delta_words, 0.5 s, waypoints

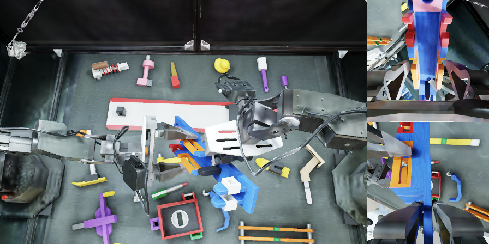R 48 602 141, -40 91 -9, 90 41 15, 10. L -11 644 169, 97 23 1, 14 -64 75, 61. Camera 849, -4 94 35, 100 4 0

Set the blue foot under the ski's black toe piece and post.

R right 0 tipaway 0 close 10 L right 10 down 2 near 4 tipnear 1 cw 1
